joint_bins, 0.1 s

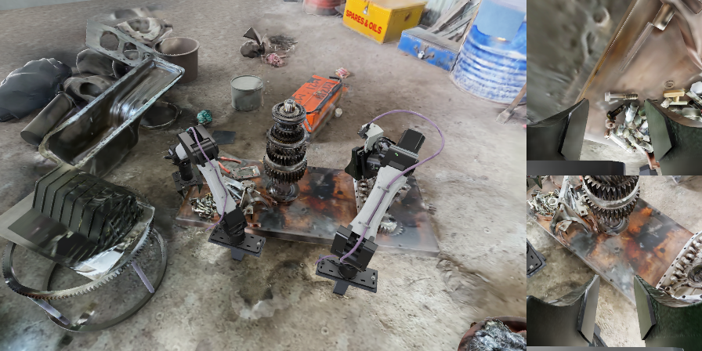R joints -18 55 84 -82 -55 -47, 182 -137 446, 58 68 -46, 76 -65 0, 41. L joints 56 125 74 -29 1 15, 207 531 44, 11 13 -98, 66 -75 -2, 67. Camera -552 -68 1095, 67 21 -72, 31 -95 1

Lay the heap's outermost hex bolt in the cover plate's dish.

128 128 128 128 128 128 122 128 128 127 129 128 127 198
